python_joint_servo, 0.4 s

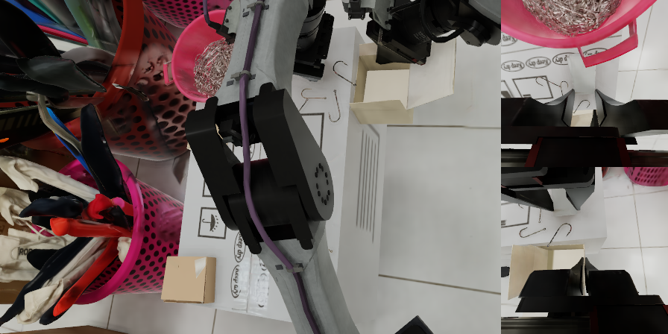R joints 4 114 33 41 -36 -18, 366 -105 -28, 59 62 -51, 67 -73 -12, 2. L joints -36 139 116 -61 -27 -72, 418 -22 20, 34 31 -89, 63 -78 -4, 42. Camera 0 5 697, 46 20 -86, -55 -70 -46
right.servo_j([0.065, 1.982, 0.576, 0.717, -0.623, -0.310])
right.gripper.move(0.002)
left.servo_j([-0.621, 2.420, 2.020, -1.069, -0.467, -1.263])
left.gripper.move(0.042)

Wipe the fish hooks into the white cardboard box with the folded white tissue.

right.servo_j([0.065, 1.979, 0.576, 0.721, -0.629, -0.312])
right.gripper.move(0.000)
left.servo_j([-0.686, 2.354, 1.902, -1.071, -0.468, -1.384])
left.gripper.move(0.000)
